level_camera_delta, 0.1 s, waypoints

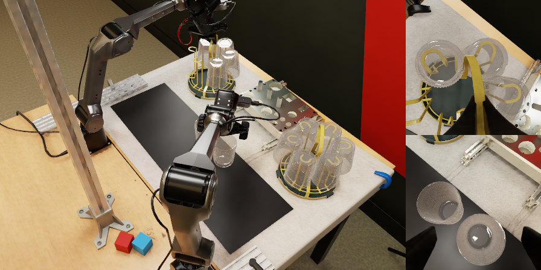R 69 812 774, 13 80 59, 97 1 -22, 99. L 42 758 1184, 35 88 31, 92 -26 -28, 4. Camera 969, 0 74 68, 100 0 0

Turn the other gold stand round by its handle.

R500509496496501500501 L500497497492488494496
